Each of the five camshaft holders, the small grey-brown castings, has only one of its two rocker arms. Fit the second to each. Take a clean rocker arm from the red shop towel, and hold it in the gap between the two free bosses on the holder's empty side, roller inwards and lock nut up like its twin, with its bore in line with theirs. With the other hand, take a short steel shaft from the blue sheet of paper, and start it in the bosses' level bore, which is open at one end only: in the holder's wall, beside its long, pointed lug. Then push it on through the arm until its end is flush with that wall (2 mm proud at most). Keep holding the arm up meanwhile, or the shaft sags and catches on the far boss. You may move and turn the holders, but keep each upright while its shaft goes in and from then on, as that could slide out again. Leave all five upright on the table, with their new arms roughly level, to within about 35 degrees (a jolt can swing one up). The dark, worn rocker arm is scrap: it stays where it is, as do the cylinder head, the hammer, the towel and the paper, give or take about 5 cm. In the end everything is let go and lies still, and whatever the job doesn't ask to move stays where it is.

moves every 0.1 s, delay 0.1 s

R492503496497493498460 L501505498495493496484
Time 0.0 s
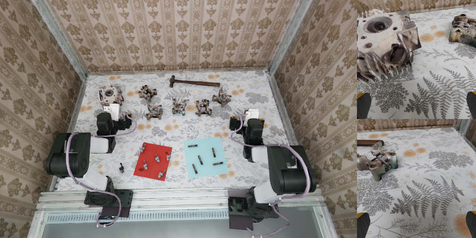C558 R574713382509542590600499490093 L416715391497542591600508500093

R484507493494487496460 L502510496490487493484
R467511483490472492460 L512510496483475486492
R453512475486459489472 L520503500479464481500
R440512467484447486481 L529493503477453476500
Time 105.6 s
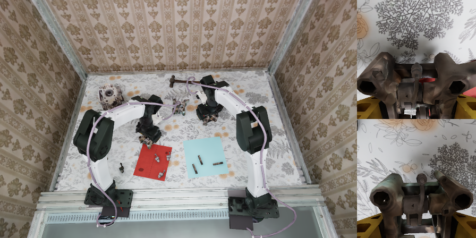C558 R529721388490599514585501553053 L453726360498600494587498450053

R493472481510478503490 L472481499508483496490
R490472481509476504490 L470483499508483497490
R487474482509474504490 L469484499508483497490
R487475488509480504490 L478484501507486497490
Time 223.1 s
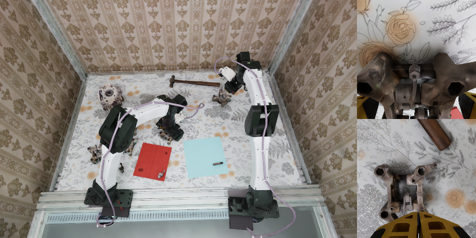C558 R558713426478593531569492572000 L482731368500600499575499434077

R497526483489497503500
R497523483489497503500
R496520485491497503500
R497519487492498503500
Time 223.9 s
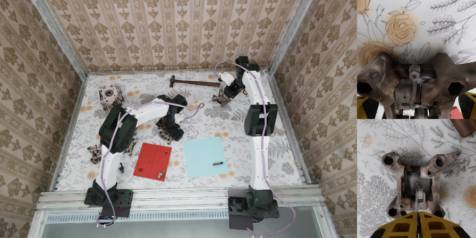C558 R557721421475595519567502574000 L482731368500600499575499434077

R499491502
R500491503
R500491503
R500491503
R500491503
R500491503
R500492502
R500493502
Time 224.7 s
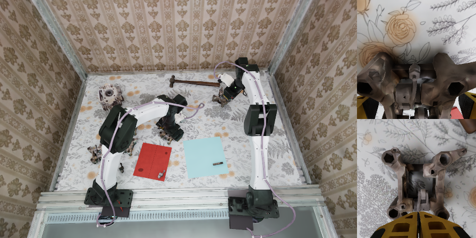C558 R557721421475595520567502574000 L482731368500600499575499434077

R500494501
R500494501
R500494501
R500495501
hold
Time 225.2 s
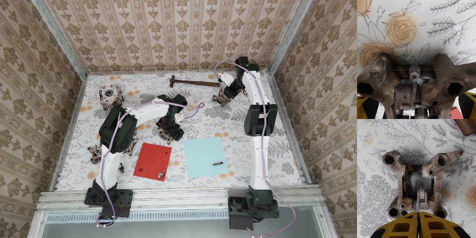C558 R557719421475595521567501574000 L482730369500600499575499434077

hold
R500502500
R500502500
R499503500500500500540 L499500499500500500460
R499504501500500500540 L499500499500500500460
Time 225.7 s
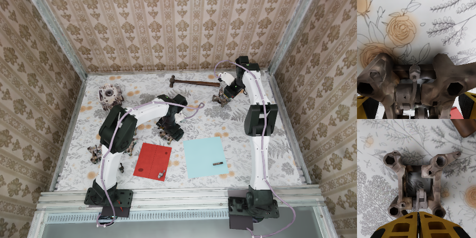C558 R557719421475594521567501574014 L482730369500600499575499434059

R497507503499500500540 L499499499500500500460
R495509505500500500539 L499498498499500500460
R492513509500501500532 L497494498498500500460
R490524509498501500513 L495490497498499501460
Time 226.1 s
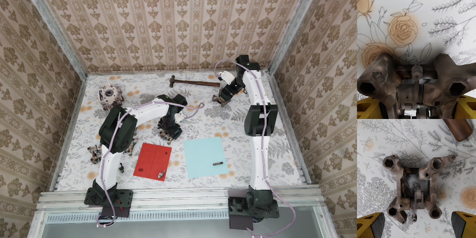C558 R557717422475594524568499574077 L482730369500600499575500434053

R489531510497501500500 L493482497497499501490
R487542507495501500500 L492474496497499501490
R487547502493501500500 L488469510498496500490
R489544501493500499500 L484466522499493500490
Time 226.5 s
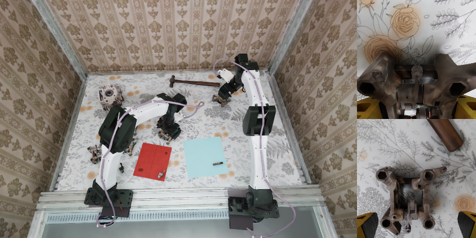C558 R555719426475593525568499573077 L480726370498600497577500436053

R492538502495500499500 L484470523500493499490
R494535502496500499500 L481482526499492500490
R495532500495500499500 L478495524497491501490
R494532501496500499500 L479500526496491502490
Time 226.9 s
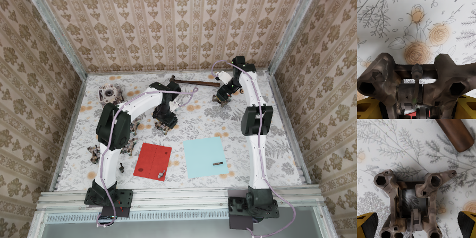C558 R554722426475594525568499573077 L475721379499600499582500442053

R494531501496500499500 L477499531497490501490
R494530500496500499500 L477496534498489500490
R494530499496500499500 L482494526499491500490
R494530500496500499500 L481494526498491500490
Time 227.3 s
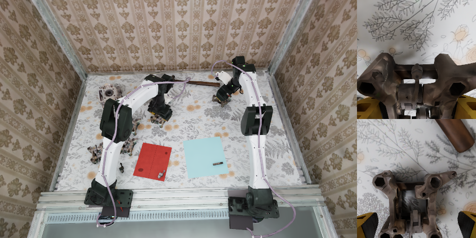C558 R554722427475593525569499573077 L468722392499600498588500452053

R495530500496500499500 L481495525498490500490
R495526501497500499500 L481498528498490500490
R496524501 L480500527498490500490
R498517501 L485498516498492500490
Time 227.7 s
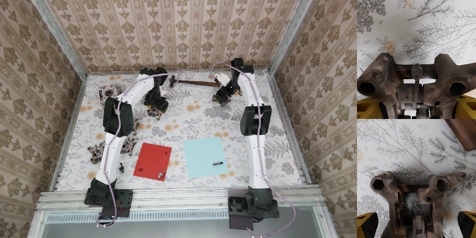C558 R553727426475594522568501573077 L463723403499600499592500460053

R500509501 L490502509498493500490
R502503501 L494503505498494500490
R502499501 L496503506499495499490
R501497501 L498505505500496499490
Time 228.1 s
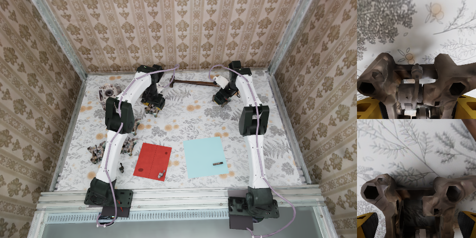C558 R553730426475595521568502573077 L460726406499600498593500463053

R501497501 L497506503500496499490
R501497500 L498505503501496499490
R501497499 L500507502501497499490
R501497500 L502509502501497499490
